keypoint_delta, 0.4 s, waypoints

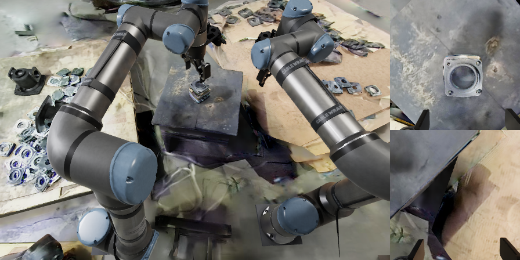R 301 704 631, 0 100 0, 79 0 61, 87. L 0 665 623, 0 100 0, 61 0 -79, 87. Camera 1011, 0 87 49, 100 0 0

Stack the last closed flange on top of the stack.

R499500500498500497504500503 L500498500500501500499501500
